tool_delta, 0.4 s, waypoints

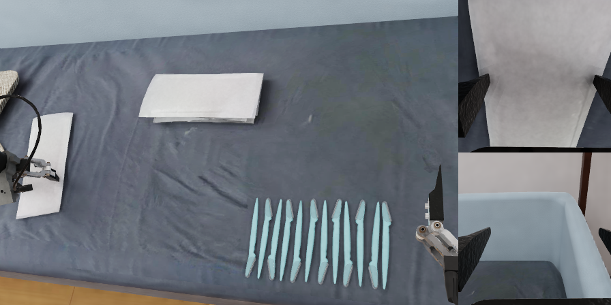R 111 485 208, 14 -3 99, 99 3 -14, 97. L -710 848 454, -1 99 10, -100 0 -9, 91. Camera 858, -27 84 46, 95 30 0

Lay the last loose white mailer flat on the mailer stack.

L478440405500500500487
